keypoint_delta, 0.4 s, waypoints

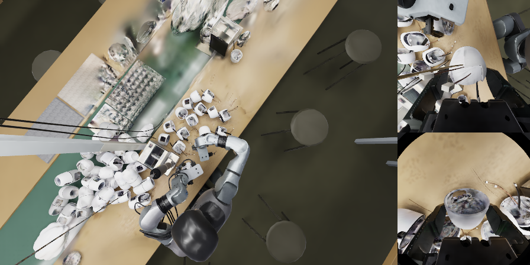R 14 949 -2, 0 99 -13, -97 -3 -23, 68. L -51 830 -127, 15 98 14, 45 5 -89, 67. Camera 997, 0 100 8, 100 0 0

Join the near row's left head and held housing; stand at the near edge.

R527486494372490443457468510 L500500500482498536518502464
